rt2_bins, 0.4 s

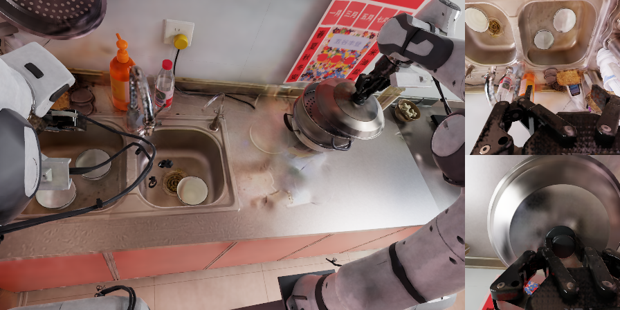R 586 -526 435, 0 0 -100, -9 100 0, 38. L 347 362 543, 45 0 -89, 0 100 0, 88. Camera 2 203 1051, 47 -31 -83, -15 -95 27

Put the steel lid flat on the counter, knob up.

0 57 78 137 128 128 135 255 128 128 128 128 128 128 0
